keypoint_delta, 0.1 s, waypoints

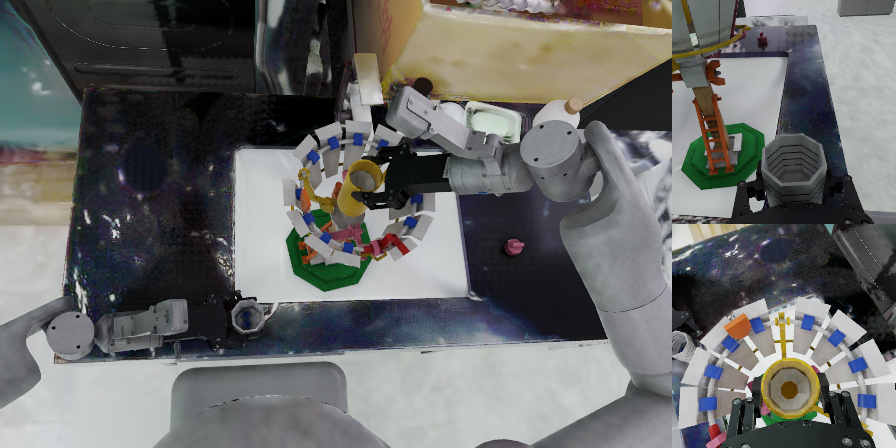R 143 649 282, -68 70 19, 27 1 96, 50. L -21 847 108, 95 26 16, 16 0 -99, 50. Camera 881, 14 94 31, 99 -15 0

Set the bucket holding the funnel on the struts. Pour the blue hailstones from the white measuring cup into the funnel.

R500512499512502541488501458 L500500501492501540506501459
